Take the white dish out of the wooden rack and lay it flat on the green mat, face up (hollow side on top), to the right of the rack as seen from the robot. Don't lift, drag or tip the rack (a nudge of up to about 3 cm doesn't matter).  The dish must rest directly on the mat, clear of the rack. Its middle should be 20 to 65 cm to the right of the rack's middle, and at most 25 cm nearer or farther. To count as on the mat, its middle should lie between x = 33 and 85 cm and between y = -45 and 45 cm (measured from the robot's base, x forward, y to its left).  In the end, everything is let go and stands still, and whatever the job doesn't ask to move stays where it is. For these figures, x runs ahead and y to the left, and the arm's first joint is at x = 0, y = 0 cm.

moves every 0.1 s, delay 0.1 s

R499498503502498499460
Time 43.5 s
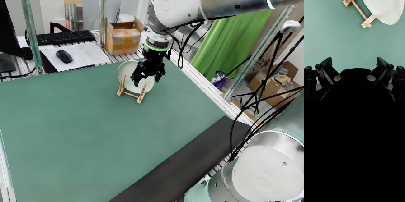C544 R526635405502600498415501448093e588485316

R499496506504496497460
R495492511509491493460
R492488515513487491472
R488486517516483488489
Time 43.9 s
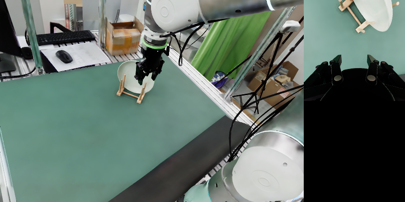C544 R525631412510599512422515440051e588485315

R489486521518481486495
R487488521519480486500
R490491521519481485500
R493496522518481484500
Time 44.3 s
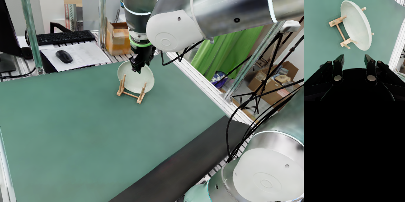C544 R519623424522586545446549432046e587485315

R493499524518481484500
R496504521515484486500
R499508519513486488500
R502508514509491491500
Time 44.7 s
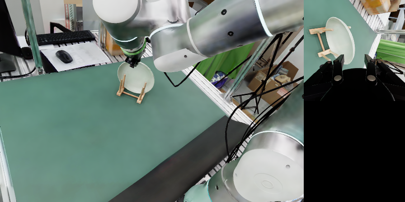C544 R513620435521567571475574438046e584486317

R507510508504496494500
R506505505502499497500
R504503502
R503502501
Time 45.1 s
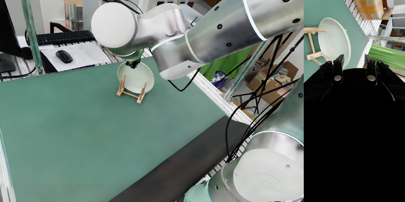C544 R515622437522563575482578440046e581487320

R503502501
R502501500
R502501500
R502501500
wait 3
R501505502
R501510504
R504521509
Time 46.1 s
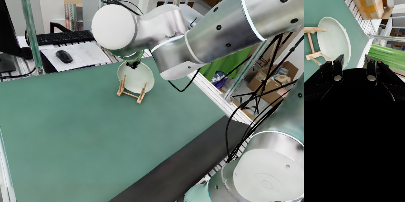C544 R515624438522563575482578440046e580487321

R505529514
R509528517
R509522519
R506513516
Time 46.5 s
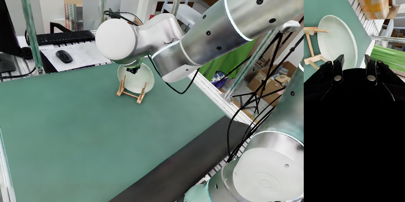C544 R517634443522563575482578440046e575489327

R504508512
R501503507500500500460
R500501504500500500460
R498500502500500501460
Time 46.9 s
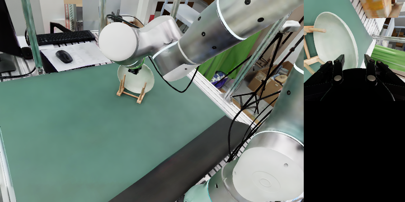C544 R519636446523563574482578440027e573490330

R498499501500500501473
R498499500500499500489
R498500499500499500492
R498501499500500500491
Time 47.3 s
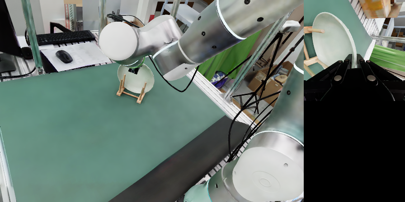C544 R519636447523563575482578440008e573490330

R498501499500500500491
R498500499
R498500499
R498500499
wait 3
R499498498
R498496497501500500491
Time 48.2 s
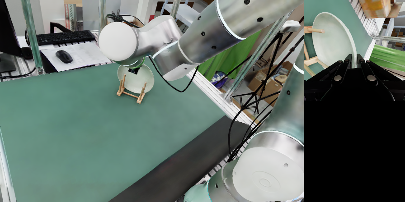C544 R519636446523563575482578440008e573490329

R497490494504499499491
R497484491507499498491
R497476492506500499492
R496472494504500499492
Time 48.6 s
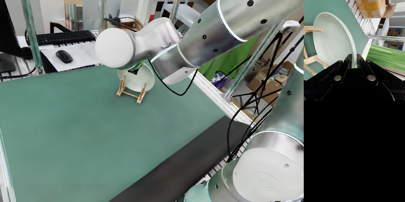C544 R518632443524557578484582445008e574489327

R497461499
R497456501
R498448506
R499444509
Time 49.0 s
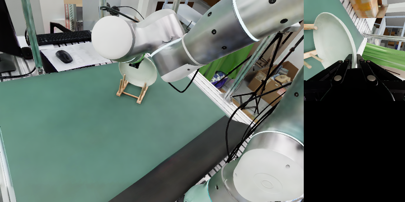C544 R518618442525557579486582445008e580487321

R500453510502500503492
R501465509502501503492
R503482506
R502490504
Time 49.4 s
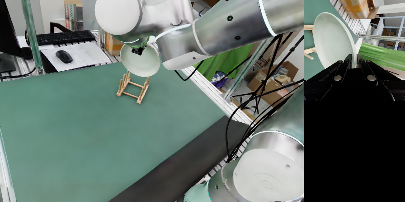C544 R518606444524556579484583446008e586486316

R501494503
R501495503
R502495503
R502495503
R501495503
R501497502
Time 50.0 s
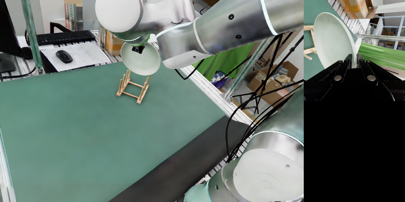C544 R518605445524556579483583447008e586485315

R501498501
hold
hold
hold
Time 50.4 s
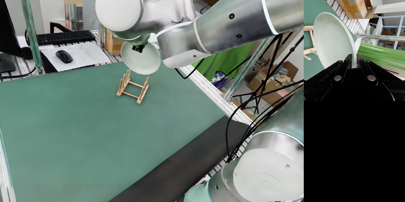C544 R518605445524556579483583447008e587485315

hold
R505494504498502500492
R509488508497503500492
R520486519493512504492
R531489526488519507492
R530494530486524510492
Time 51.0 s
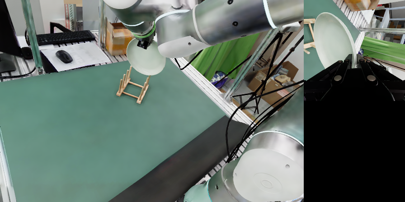C544 R529603449534566567473575439008e585486317

R524499529486526512492
R520504529487526514492
R520507530488527515492
R523509530489527515492
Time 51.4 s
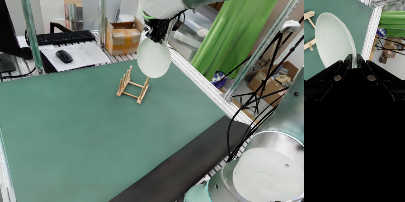C544 R540608455539585534437552442008e576489327

R523511531491527516492
R523514530493527517492
R525515529494527518492
R527518527495527519492
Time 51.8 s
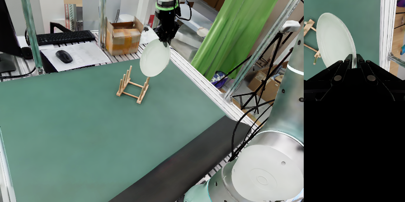C544 R549615463524597509410526466007e571495340

R528519527496527519493
R529521525498527519492
R529524523500527519492
R528527519502527519492
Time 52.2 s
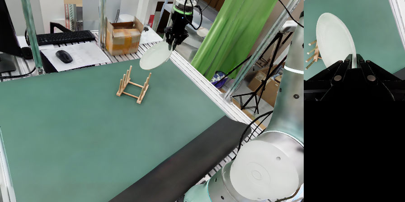C544 R557624471496600501400496503007e576498350

R528529516502527519492
R528533510503527518493
R528535510505527518492
R525538504507526517492
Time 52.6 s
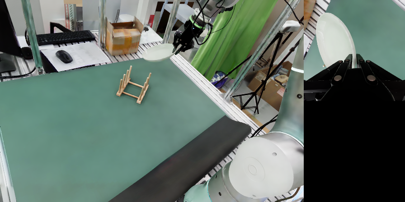C544 R566634480471594515414467538007e583499352

R523539502508526516493
R519543499509525516493
R517547498510525515493
R515559496507521511493
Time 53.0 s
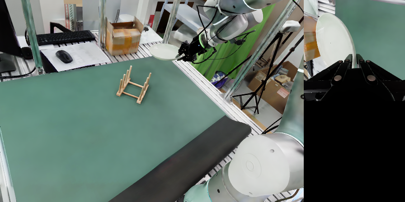C544 R575646486461580545444440557007e590501355

R510568496505516508493
R503560497502508505493
R499549498499503502493
R498530503
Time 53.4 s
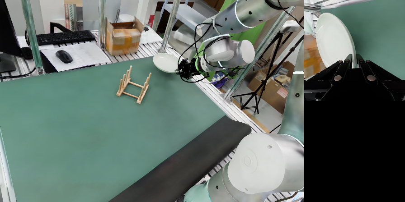C544 R579668485463575554456434561007e595508365

R496523501
R498516501
R499512501
R500507501
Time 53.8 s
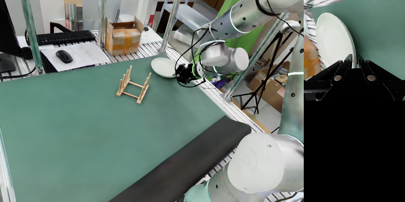C544 R578675485462575554456434561007e596513370

R499505500
R499503500
R499502500
hold
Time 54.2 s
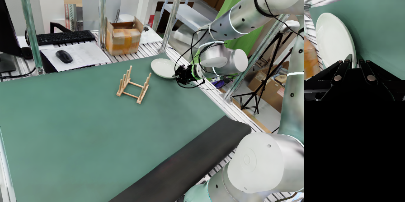C544 R578676485462575554456434561007e596514371

hold
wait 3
R500500500500500500523
R500499501500500500523
R501496499500500500523
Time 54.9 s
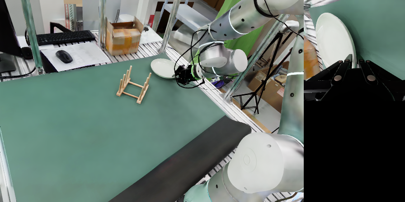C544 R578676486462575554456434561019e597513370

R502492497500500500510
R505484491
R509479485
R513470482
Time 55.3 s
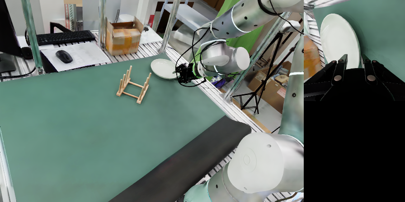C544 R579670484462575555456434560030e597509366

R514463481
R511464484
R508468488
R503479491
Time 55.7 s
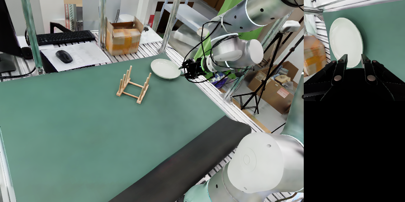C544 R584656479463575555456434561030e597502356

R501487494
R500496495
R500500496
R500502496
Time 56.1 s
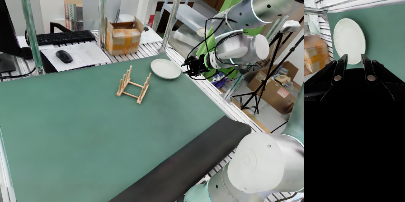C544 R584653478463575555456433560030e597499352

R499502497
R499501498
hold
hold
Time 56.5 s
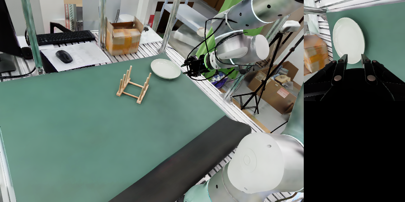C544 R584653477462575555456434561030e597499352

hold
hold
hold
hold
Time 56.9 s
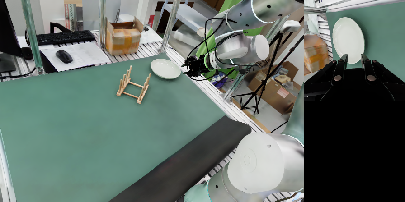C544 R584653477462575555456434561030e597499352

hold
hold
hold
hold
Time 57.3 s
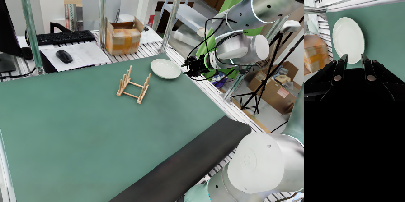C544 R584653477462575555456434561030e597499352

hold
hold
hold
hold
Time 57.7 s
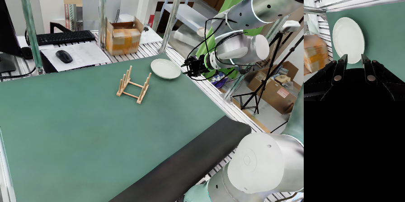C544 R584653477462575555456434561030e597499352

done
